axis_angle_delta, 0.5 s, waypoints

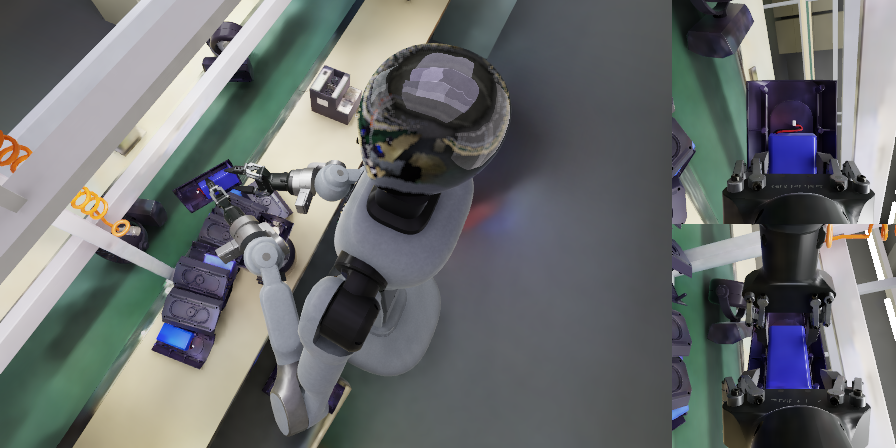R 449 7 1036, 93 33 -15, 20 -14 97, 74. L 491 49 1030, 89 -39 -24, 21 -13 97, 54. Camera -23 288 1911, 16 -32 -93, -89 -45 0

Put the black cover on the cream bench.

right position: 2.0 0.7 -0.5; rotation: -0.68 -0.46 0.57 0.3; gripper: 7.2
left rotation: 0.67 0.00 -0.74 0.1; gripper: 4.0
